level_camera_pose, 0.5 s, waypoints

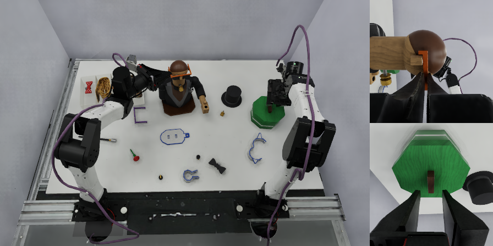R 400 838 590, 5 87 49, -100 1 8, 36. L -48 710 632, 73 1 68, 0 -100 1, 5. Camera 962, 2 87 50, 100 -3 0
R600709397505587549400501508036 L488678408573501568500400501005

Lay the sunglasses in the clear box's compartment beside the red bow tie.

R600709397505587548400501508036 L489666403574500568500400500000
